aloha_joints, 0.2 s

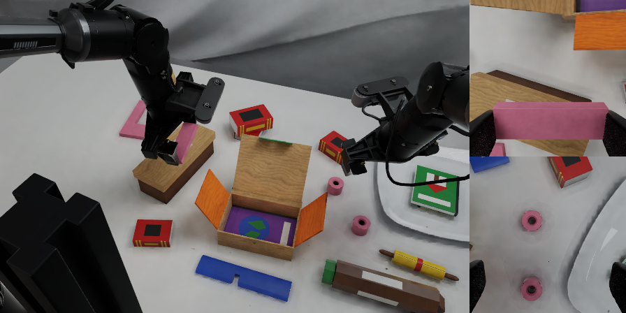R joints 16 106 -75 8 43 -24, 409 -158 140, 34 19 -92, 58 -81 5, 95. L joints -14 99 -71 -1 55 68, 342 163 148, 21 -9 -97, -98 -3 -20, 79. Camera -100 -86 616, 66 23 -72, 32 -95 0
[-0.250, 1.735, -1.236, -0.016, 0.958, 1.186, 0.79, 0.275, 1.846, -1.317, 0.131, 0.756, -0.426, 0.96]

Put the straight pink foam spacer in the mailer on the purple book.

[-0.409, 1.811, -1.346, -0.034, 1.055, 1.002, 0.69, 0.172, 1.855, -1.297, 0.052, 0.689, -0.191, 0.96]
